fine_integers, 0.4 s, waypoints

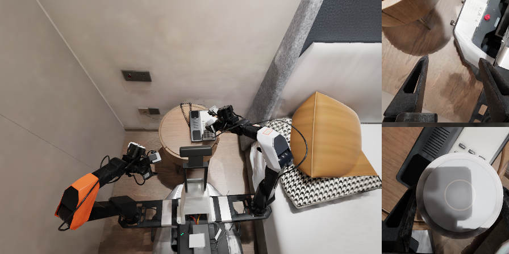R 391 -120 286, 55 37 -75, 55 -84 -1, 79. L 168 198 248, 17 -47 -87, -94 -34 0, 55. Camera -99 28 1119, 50 -3 -87, -6 -100 0
39107,-11988,28647,-26470,-7892,-9914,7875,16752,19794,24775,22691,-16011,6122,5508

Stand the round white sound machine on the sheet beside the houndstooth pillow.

38670,-14068,29525,-26739,-6879,-10436,6655,16753,19794,24765,22701,-16023,6117,5552
